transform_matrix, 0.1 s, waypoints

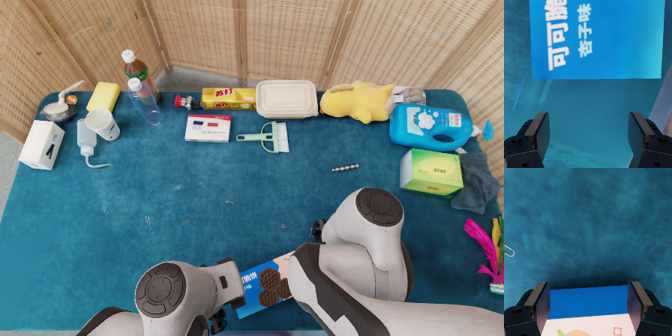R 342 -179 76, -12 4 -99, -90 -42 10, 52. L 225 67 78, -5 -13 -99, -89 -43 10, 52. Camera 249 -12 834, 38 3 -92, 8 -100 0
right matrix: 0.416 -0.901 -0.123 0.342 -0.905 -0.423 0.035 -0.179 -0.084 0.097 -0.992 0.076; gripper: 0.052
left matrix: 0.444 -0.895 -0.051 0.225 -0.891 -0.434 -0.130 0.067 0.094 0.103 -0.990 0.078; gripper: 0.052

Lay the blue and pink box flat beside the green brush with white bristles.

right matrix: 0.423 -0.897 -0.128 0.341 -0.903 -0.430 0.030 -0.174 -0.082 0.103 -0.991 0.036
left matrix: 0.432 -0.900 -0.055 0.225 -0.898 -0.423 -0.122 0.062 0.086 0.102 -0.991 0.038
